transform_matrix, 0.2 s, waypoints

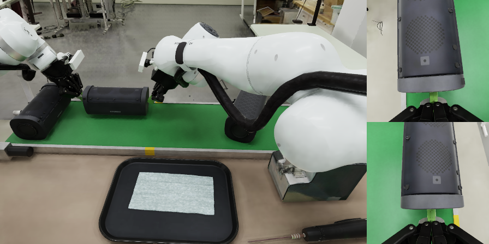R 708 111 85, 19 56 -81, 98 -4 20, 0. L 712 361 88, 5 -49 -87, -100 4 -8, 0. Camera -51 -4 576, 79 -1 -62, 0 -100 1
right matrix: -0.079 0.979 0.190 0.708 0.830 -0.041 0.556 0.111 0.552 0.202 -0.809 0.085; gripper: 0.000
left matrix: -0.071 -0.996 0.054 0.712 -0.870 0.035 -0.491 0.361 0.488 -0.082 -0.869 0.088; gripper: 0.000

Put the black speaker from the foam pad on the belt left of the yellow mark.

right matrix: -0.086 0.978 0.191 0.706 0.823 -0.039 0.567 0.117 0.561 0.205 -0.802 0.082
left matrix: -0.077 -0.996 0.054 0.713 -0.862 0.039 -0.506 0.352 0.502 -0.085 -0.861 0.084
